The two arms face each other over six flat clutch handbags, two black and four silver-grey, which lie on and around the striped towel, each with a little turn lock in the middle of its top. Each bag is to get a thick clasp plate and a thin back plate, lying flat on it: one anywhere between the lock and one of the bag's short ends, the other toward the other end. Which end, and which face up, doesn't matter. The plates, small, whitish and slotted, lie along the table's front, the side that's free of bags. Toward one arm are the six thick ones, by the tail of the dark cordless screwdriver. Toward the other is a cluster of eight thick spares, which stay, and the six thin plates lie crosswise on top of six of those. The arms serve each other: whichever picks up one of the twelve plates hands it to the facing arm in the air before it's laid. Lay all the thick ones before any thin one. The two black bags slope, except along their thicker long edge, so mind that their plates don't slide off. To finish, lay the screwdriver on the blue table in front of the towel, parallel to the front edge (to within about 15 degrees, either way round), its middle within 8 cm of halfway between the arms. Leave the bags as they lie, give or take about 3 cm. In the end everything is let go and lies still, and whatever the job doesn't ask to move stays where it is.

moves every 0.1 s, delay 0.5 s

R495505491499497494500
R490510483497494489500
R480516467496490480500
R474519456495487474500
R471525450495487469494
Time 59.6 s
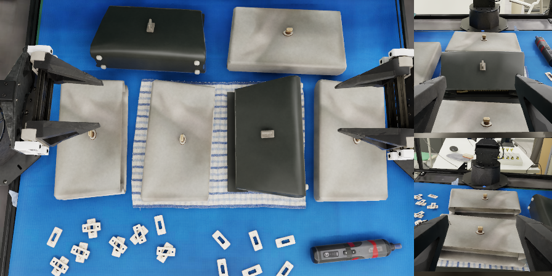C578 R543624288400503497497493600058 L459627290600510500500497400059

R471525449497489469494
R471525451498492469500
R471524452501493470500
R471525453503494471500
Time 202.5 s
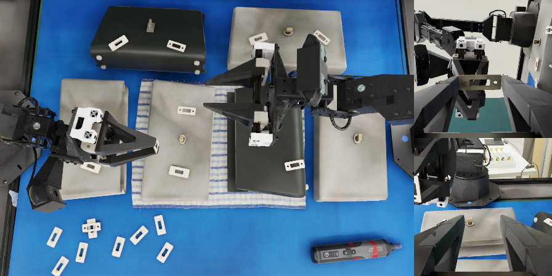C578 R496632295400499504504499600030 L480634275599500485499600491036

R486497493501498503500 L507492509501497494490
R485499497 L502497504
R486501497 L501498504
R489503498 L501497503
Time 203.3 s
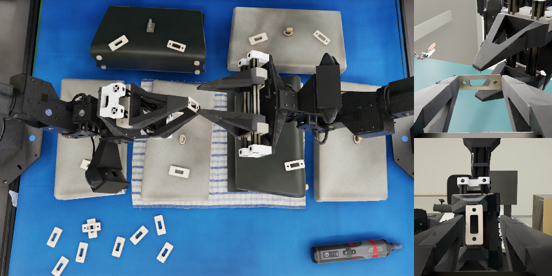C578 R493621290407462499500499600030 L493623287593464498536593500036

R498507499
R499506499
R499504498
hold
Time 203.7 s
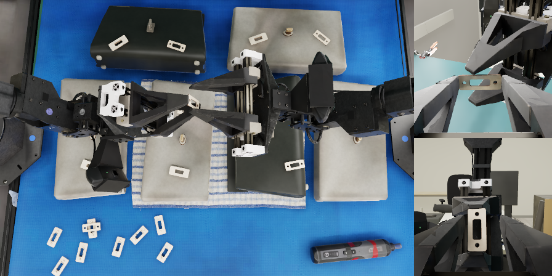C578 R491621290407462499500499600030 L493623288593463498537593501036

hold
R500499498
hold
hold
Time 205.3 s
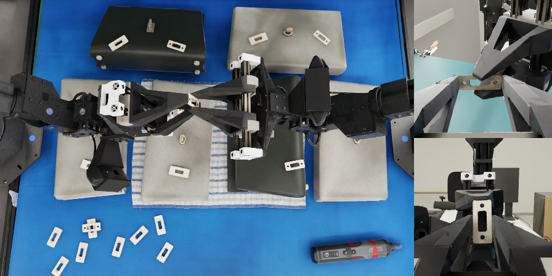C578 R491623289407463499499499600015 L493623288593463499537593501036

hold
hold
R501505504500501497490 L491506498498501505500
R501512507500502494490 L482510495496503509500
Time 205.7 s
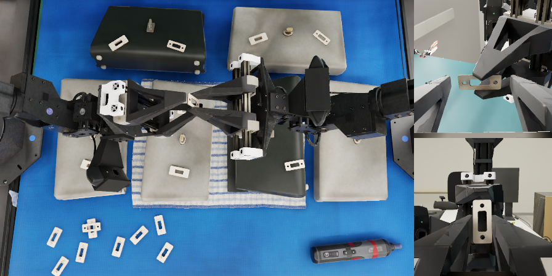C578 R491623289407464499499499600015 L493623288593463499537593501051

R492520511499503487490 L472516486493507517500
R484524514499503482490 L468521479491509522500
R478523515499503481490 L469523476491510525500
R474518516499503482490 L471524477492510526500
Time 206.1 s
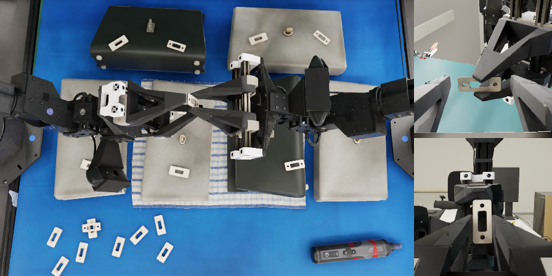C578 R491623289407464499499498600015 L493623288593464498536593501051

R472519513499502482490 L473524478492508526500
R470523513498502481490 L474524478493508526500
R469524513498502482490 L474525477493508527500
R469523513498503482490 L474525478494507527500
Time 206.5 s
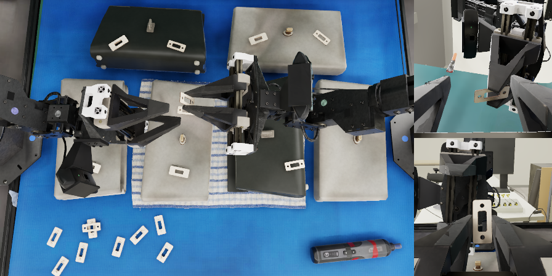C578 R487631293402481502502499600015 L485629284598483494516598490051

R470523512498502482490 L474526477495506528500
R470522512498502482490 L474523474496506528500
R470521512498502483490 L474522474496505530500
R470519511498502484490 L473524473497505532500
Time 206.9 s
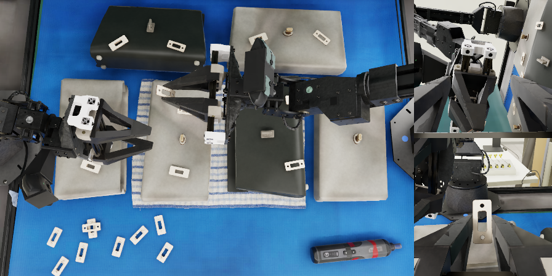C578 R477638298400503505505498600015 L476636276598512485485597479051

R470520509498501484490 L471526471500505534500
R470519508498501484490 L469528471502504535500
R471519507498501484490 L468531469505504536500
R472519507498501485490 L468534469508503536500
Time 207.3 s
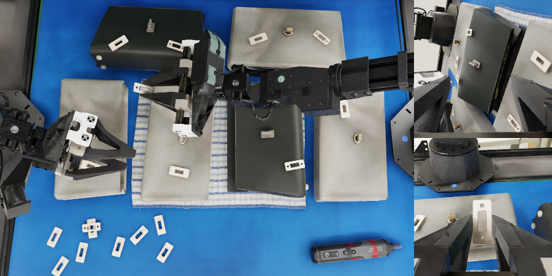C578 R467647302404526508508498600015 L466646269587544477451583474051

R472518505497500486490 L467537469512502536500
R472517504498500486490 L467540470514503535500
R473519501498499486490 L469545472517503531500
R474521496498499487490 L471549473518502528500
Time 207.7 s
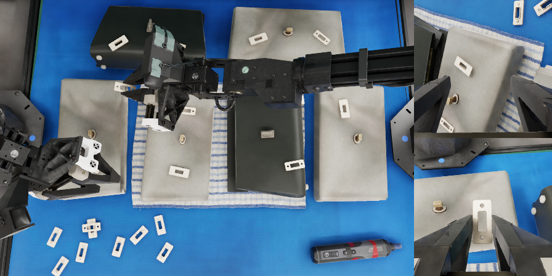C578 R457656306412546509509498600015 L455657260560575474420555475051

R480519492499499491490 L479545480514502519500
R485515486499498495490 L486540487509502511500
R491504487 L495523494504501505500
R494495488 L498509496
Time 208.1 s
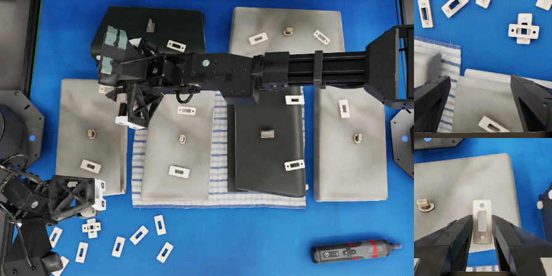C578 R448665307422563508509499600015 L443671250522596485404519480051

R496491489 L500501498
R496490491
R496491491 L500499498
R497490492 L499499498
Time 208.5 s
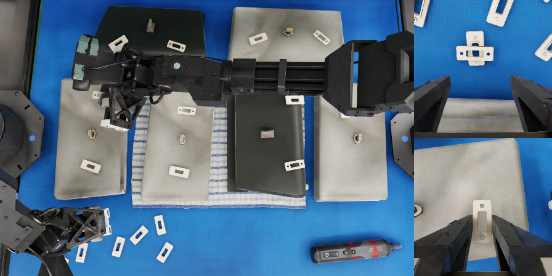C578 R442675308431572507509499600015 L436686244500600500402500482051

R498493494
R499495498
R500496501
R500496502
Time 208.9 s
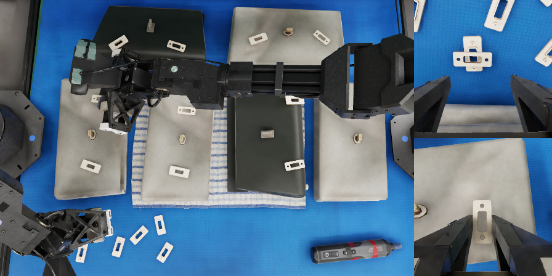C578 R441675306431572507508499600015 L436688244499600501402499482051

R500496502
R500497502
R500497502
R500497501
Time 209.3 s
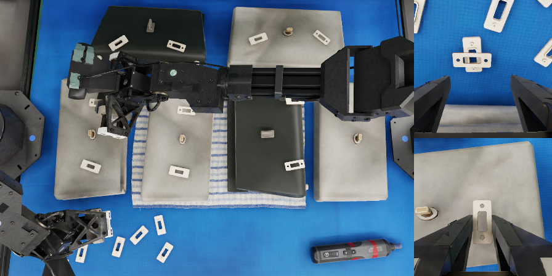C578 R441674304431572506507499600015 L436688243498600501402499482051

R500497501
R500497501
R500497502
R500498502
R500496501
R500497501
R500497501
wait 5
R499502508 L503507500501502500500
R499504516500502500490 L507513499500503500500
R498509516 L508515497
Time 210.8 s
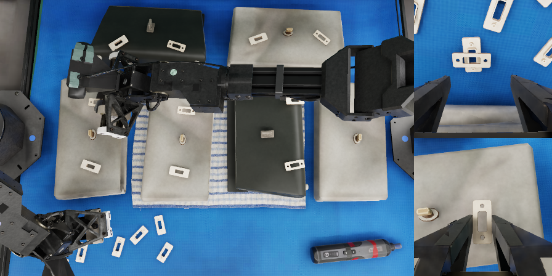C578 R441673304430571506508499600015 L436688243498600501402499483051

R497516512 L507515497
R497522502 L504512498
R497529497 L503509498
R498530494500499497490 L502504499
R498528492500499497490 L502502500
R498523492500499497490
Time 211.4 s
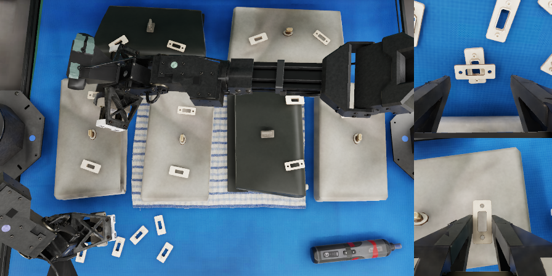C578 R440672308429570507509500600015 L437692242498600501401498486051

R499521492500498497490
R499518492 L502499500
R500518493500499497490
R499518493
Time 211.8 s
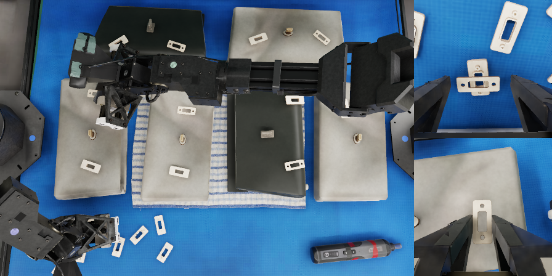C578 R440675309429570508510499600015 L438695242498600501401499486051

R500518493500499497490
R500514495
R500509495
R500504499
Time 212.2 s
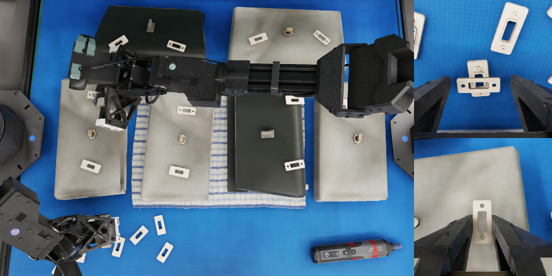C578 R439675309429570507510500600015 L438695242498600501401498486051

hold
hold
hold
R500500501500500500517 L500500500501500500474
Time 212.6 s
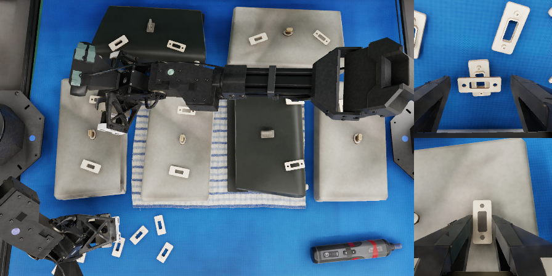C578 R439679307430571507509499600015 L438695242498600501401499486051

R500500501500500500517 L500500500500500500474
R500499500500500500512 L500500500500500500486
L499500500500500500490
L499500501501501500490
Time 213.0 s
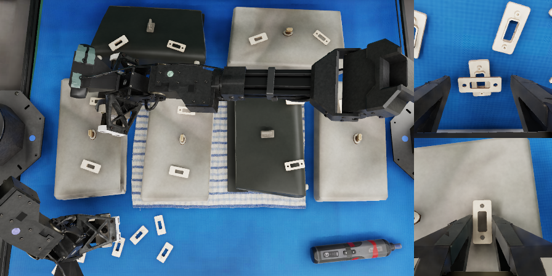C578 R439680307431572507509499600015 L438695242498600501401499486051

L499500501501501500490
hold
R503491501500500502500 L500487500499500500490
R507483500 L500474501
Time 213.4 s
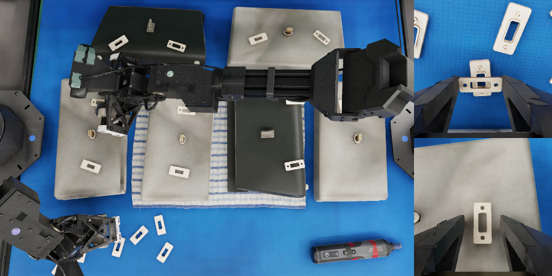C578 R439680307431572507509499600030 L438695242499600501401499485036

R518470499501500507500 L512456509493500491490
R527459497501500511500 L523445517488500484490
R533454497502500514500 L532448529485499476490
R536458497502500515500 L536457537486499471490
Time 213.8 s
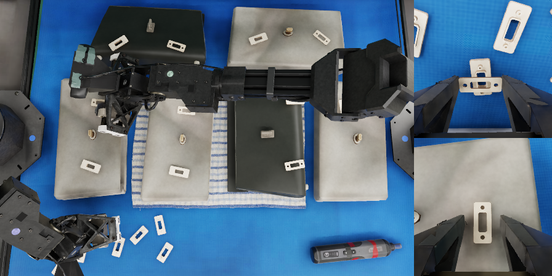C578 R439680307431572507509499600030 L438695242499600501401499486036

R539464496502499515500 L538464538488499467490
R541469495502499515500 L539468538491498465490
R543471495501500515500 L538472538495498464490
R543473494501500515500 L537474537498498464490
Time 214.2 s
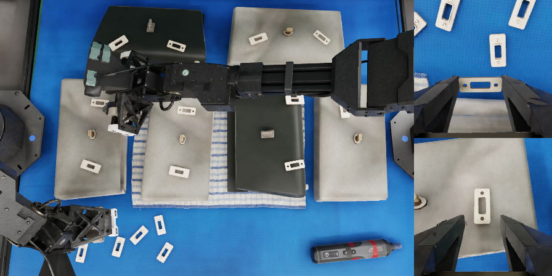C578 R446674306426567507509499600030 L443680245510599492401509486036

R543476490502498515500 L536476535501497466490
R544477489503498515500 L535478534503496467490
R545479489502498515500 L533480531506497469490
R545481487502498515500 L532482530507496470490
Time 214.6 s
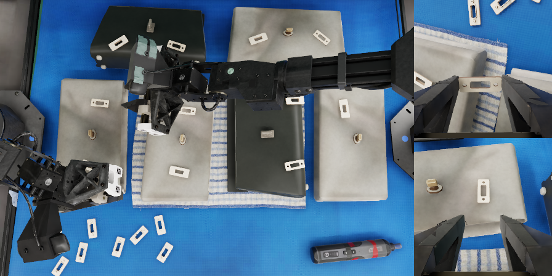C578 R458663305416553508509499600030 L457666257549585479413545482036

R545483486502498515500 L530484530507494473490
R545484484501498515500 L529486530508493474490
R544486480502497515500 L530486529510493475490
R543487477502496515500 L530486528510493475490
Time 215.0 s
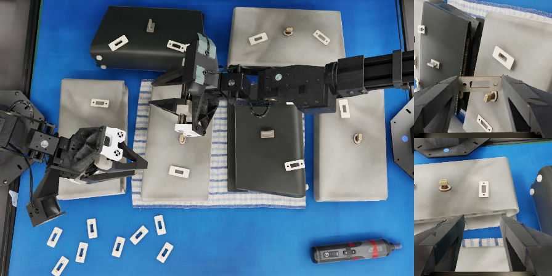C578 R472655303407536508509499600030 L471656269580557481440578483036

R531493474501494511500 L528489524509494479490
R519497473501494508500 L528487519507495482490
R503503482501496503500 L518491511504497489490
R493505490 L509495505501498495490
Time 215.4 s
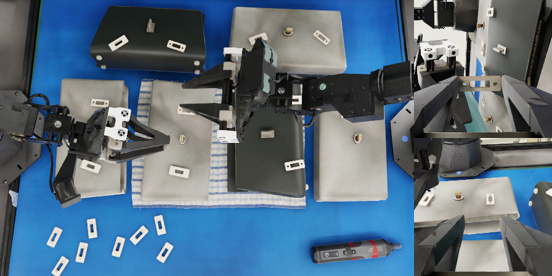C578 R487647299402517507507500600030 L483649279596528490471595491036

R488509497 L503497502
R487511500 L502498501
R490511499 L502498500
R492510499 L502499500
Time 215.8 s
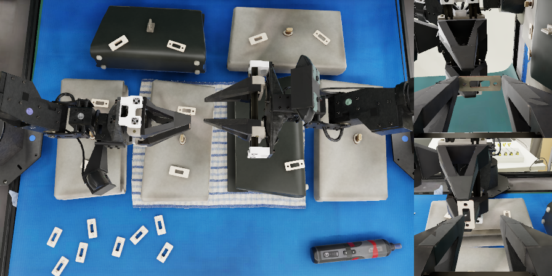C578 R495641291400502501501499600030 L492645287600506498494600500036

R496510499
R498510499
R499510499
R500511499
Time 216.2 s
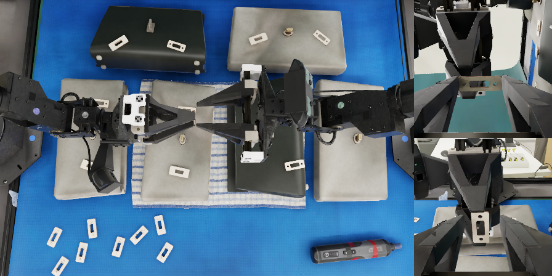C578 R492641290400501500500499600030 L493645288600503499497600501036

R500511499
R500511499
R500508499
R500505499
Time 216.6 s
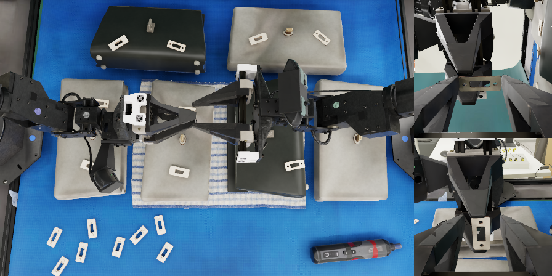C578 R490641290400501500500499600030 L494644288600503499497600501036

R501504500
R501502500
hold
hold
hold
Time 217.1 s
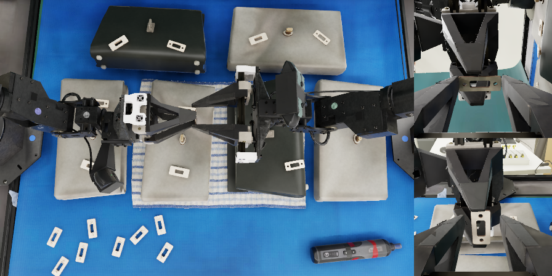C578 R490643290400502500500499600030 L494644288600503499497600501036

hold
hold
R501502500
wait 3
R500500500500500500477
R500500500500500500477
R500499499500500500488
R500500500500500500494
R500500499500500500494
R500500500500500500494
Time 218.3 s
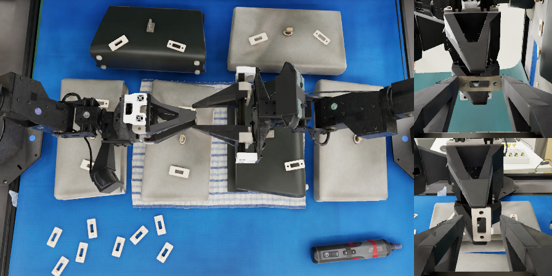C578 R490643290400503500500499600024 L494644288600503499497600501036

L499500500500500500517
L500500500500500500517
L500500500500500500511
hold
hold
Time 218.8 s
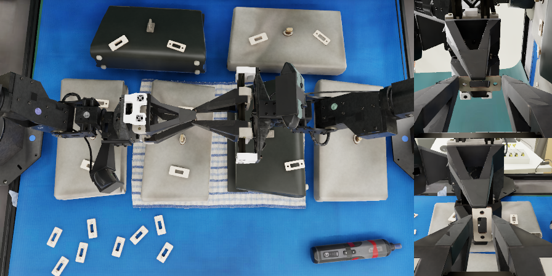C578 R490643289400503500500498600014 L494644288600503499497600501036

hold
R512502498500499496490 L491498501496500500500
R524504497500499493490 L483497501493500500500
R540503495499499486490 L474494501484500501500
